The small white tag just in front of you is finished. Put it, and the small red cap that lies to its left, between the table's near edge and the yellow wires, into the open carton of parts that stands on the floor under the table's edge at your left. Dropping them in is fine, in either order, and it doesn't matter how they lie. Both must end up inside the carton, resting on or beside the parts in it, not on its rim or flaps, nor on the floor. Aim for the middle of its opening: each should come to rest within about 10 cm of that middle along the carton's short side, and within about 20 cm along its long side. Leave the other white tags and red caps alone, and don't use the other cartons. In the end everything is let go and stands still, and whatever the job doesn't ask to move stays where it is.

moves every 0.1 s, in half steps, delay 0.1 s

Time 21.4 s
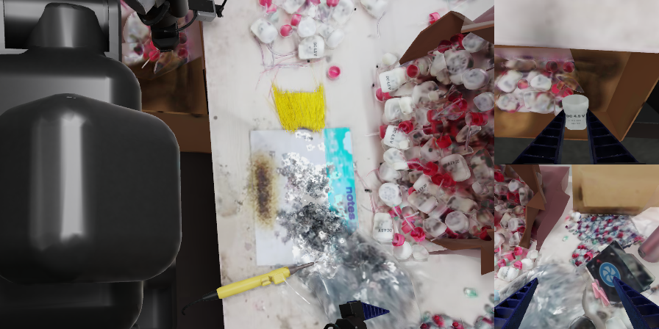C579 R562774224581555517521499402104e442743206 L454823381500600499514499401028e433692394

L483526516
L490520513
L491516508
L492512506
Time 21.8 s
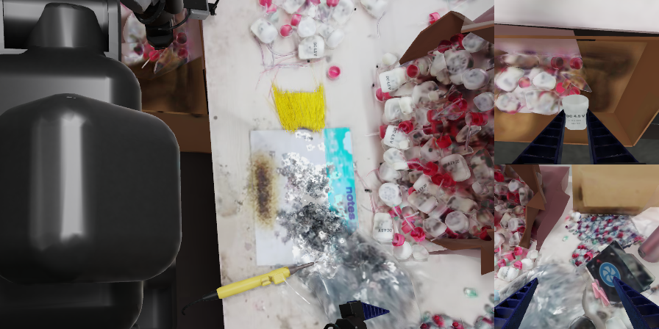C579 R562774224581555517521499402104e442743206 L450828384500600500514500401028e432695393

L492510506
L493510505500502500490
L495510504
L495510504
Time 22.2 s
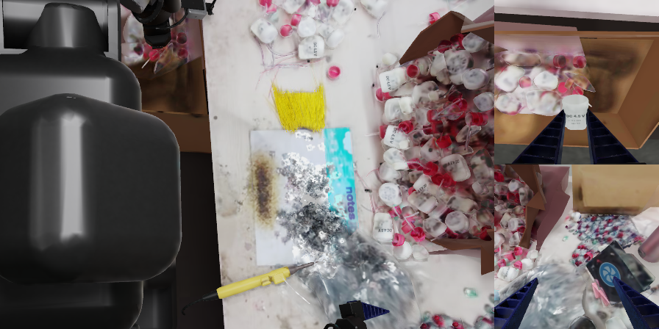C579 R562774224581555517521499402104e442743206 L449830385500600500513500401028e432697393

L495508504
L496504502
hold
hold
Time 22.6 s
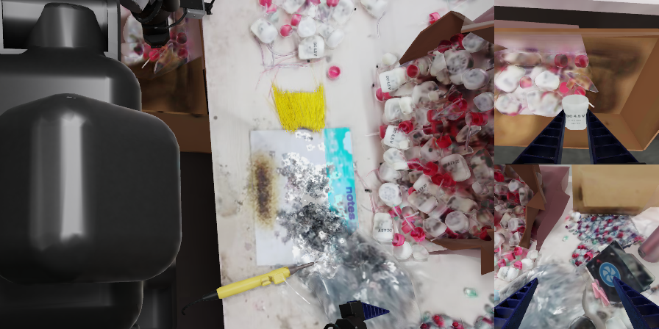C579 R562774224581555517521499402104e442743206 L448831386500600500513500401028e432697392

hold
L500502500500500500540
L500500500500500500540
L500500500500500500536
L502500499500500500517
